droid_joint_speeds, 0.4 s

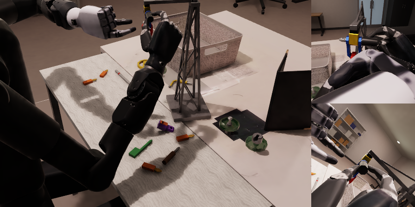R joints -34 -6 7 -6 -6 -6 3, 454 7 346, 13 97 21, 67 -24 70, 16, tips 6 98 169, 8 138 178, -12 101 122, -23 102 121, -37 101 123. L joints -72 53 -67 -41 103 -4 -11, 405 29 324, 95 -24 -22, -24 -97 1, 43, tips 29 103 164, 31 167 168, 30 111 106, 50 114 101, 65 118 97. Camera 47 -779 683, 39 72 -58, 88 -48 -1

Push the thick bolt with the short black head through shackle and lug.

[0.00, 0.02, 0.00, 0.01, -0.02, 0.00, -0.01, 1.00, 0.000, 0.000, 0.000, 0.000, 0.000, 0.000, 0.000, 0.000, 0.000, 0.000, 0.000, 0.000, 0.000, 0.000, 0.000, 0.00, 0.00, 0.00, 0.00, 0.00, 0.00, 0.00, 0.49, 0.000, 0.000, 0.000, 0.000, 0.000, 0.000, 0.000, 0.000, 0.000, 0.000, 0.000, 0.000, 0.000, 0.000, 0.000]
